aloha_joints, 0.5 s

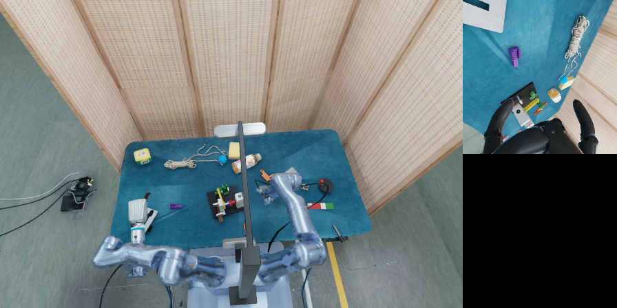R joints 100 -87 -15 -85 63 68 -5, 474 -270 122, 58 42 -70, 59 -81 1, 64, tips -38 91 124, -52 139 137, -52 87 95, -55 85 65, -70 83 53. L joints -17 -73 15 -94 71 110 9, 332 410 208, 54 -48 -69, 81 8 58, 76, tips 28 87 132, 44 147 141, 38 76 82, 48 74 63, 62 70 51. Camera -181 36 1406, 54 -2 -84, -6 -100 -1
[-0.303, -1.273, 0.262, -1.635, 1.232, 1.928, 0.162, 0.80, 0.028, 0.087, 0.132, 0.044, 0.147, 0.141, 0.038, 0.076, 0.082, 0.048, 0.074, 0.063, 0.062, 0.070, 0.051, 1.738, -1.525, -0.261, -1.484, 1.093, 1.186, -0.088, 0.68, -0.038, 0.091, 0.124, -0.052, 0.139, 0.137, -0.052, 0.087, 0.095, -0.055, 0.085, 0.065, -0.070, 0.083, 0.053]

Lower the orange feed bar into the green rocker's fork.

[-0.303, -1.273, 0.262, -1.635, 1.232, 1.928, 0.162, 0.83, 0.028, 0.087, 0.132, 0.044, 0.147, 0.141, 0.038, 0.076, 0.082, 0.048, 0.074, 0.063, 0.062, 0.070, 0.051, 1.650, -1.725, -0.280, -1.250, 1.071, 1.156, -0.102, 0.76, -0.037, 0.091, 0.123, -0.052, 0.139, 0.137, -0.052, 0.087, 0.095, -0.055, 0.085, 0.065, -0.070, 0.083, 0.053]
